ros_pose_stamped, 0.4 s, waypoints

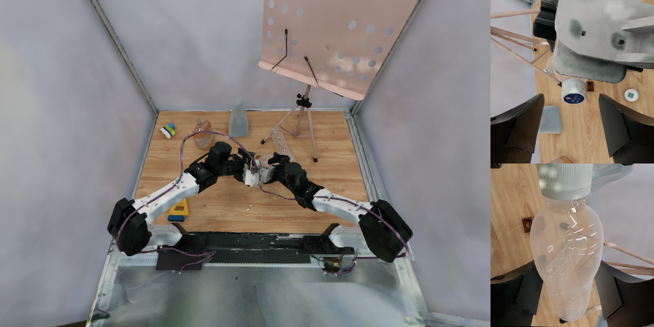R 317 -80 162, 76 57 -32, 52 -23 82, 58. L 276 5 217, 30 -84 -45, -71 11 -69, 68. Camera -146 8 964, 49 3 -87, 1 -100 -3
right_pose: {position: {x: 0.3171, y: -0.0796, z: 0.1618}, orientation: {x: 0.534, y: 0.610, z: 0.573, w: 0.117}}
right_gripper: {position: 0.0585}
left_pose: {position: {x: 0.2760, y: 0.0051, z: 0.2171}, orientation: {x: 0.420, y: -0.740, z: 0.518, w: 0.089}}
left_gripper: {position: 0.0681}

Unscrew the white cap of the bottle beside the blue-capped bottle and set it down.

right_pose: {position: {x: 0.3171, y: -0.0796, z: 0.1617}, orientation: {x: 0.534, y: 0.610, z: 0.574, w: 0.117}}
right_gripper: {position: 0.0175}
left_pose: {position: {x: 0.2795, y: 0.0026, z: 0.2128}, orientation: {x: 0.430, y: -0.735, z: 0.516, w: 0.092}}
left_gripper: {position: 0.0677}
